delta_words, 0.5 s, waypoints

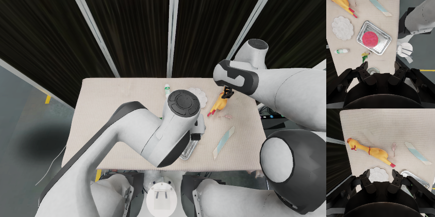R 339 704 412, 0 100 -1, -6 -1 -100, 72. L 37 595 137, -2 100 3, -2 3 -100, 85. Camera 882, 0 92 40, 100 0 0

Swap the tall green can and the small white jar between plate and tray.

R right 0 open 1 L right 1 up 4 near 9 tipnear 2 cw 1 tipright 1 close 1
